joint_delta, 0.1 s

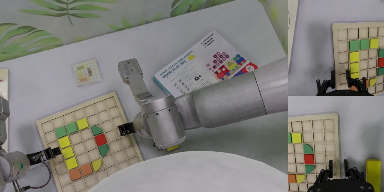R joints 71 31 -108 -108 133 1 -57, 354 -14 47, 31 19 -93, 13 -98 -16, 24. L joints -7 52 33 -114 -117 41 59, 333 206 42, 24 -23 -94, 11 -96 26, 23. Camera 108 23 904, 34 -10 -94, -27 -96 0

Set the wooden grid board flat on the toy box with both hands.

R476498519518497515502499 L504497503507511500489499
